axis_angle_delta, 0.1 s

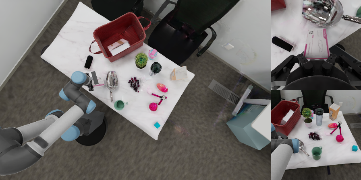R 33 390 116, -7 -4 -100, 49 -87 0, 69. Camera 401 364 1154, 0 4 -100, 98 21 1

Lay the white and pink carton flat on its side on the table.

position: -1.3 -0.2 -1.9; rotation: 0.49 -0.87 0.00 20.2; gripper: 2.9
